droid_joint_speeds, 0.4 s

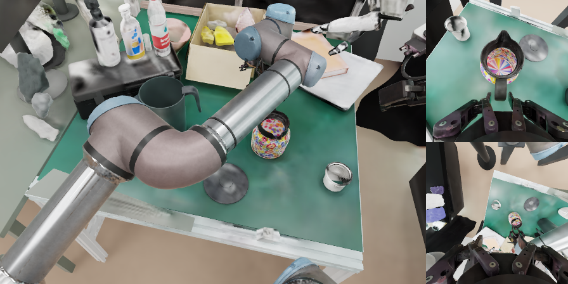R joints 45 -126 110 -95 -70 -42, 381 -367 434, 48 0 -88, -2 100 -1, 87. L joints 47 -25 24 -79 -98 -50, 674 -195 86, -21 1 -98, -15 99 4, 46. Camera -3 -7 858, 58 -2 -82, -1 -100 1

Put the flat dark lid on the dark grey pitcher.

[0.00, 0.00, 0.00, 0.00, 0.00, 0.00, 0.00, 0.00, 0.05, -0.22, 0.17, 0.00, 0.00, 0.47]
